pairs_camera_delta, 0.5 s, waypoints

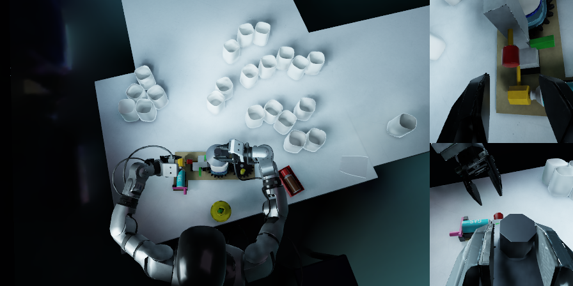R 9 37 991, -95 -1 30, 11 -94 31, 32. L -139 81 1052, 70 -10 71, 2 99 13, 42. Camera 1150, 0 -33 -94

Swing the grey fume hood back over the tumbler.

R: position x=+7 y=+2 z=-4 rotation rx=-0.1 ry=-1.0 rz=-0.8 grip=+19 | L: position x=+0 y=+0 z=+0 grip=-1
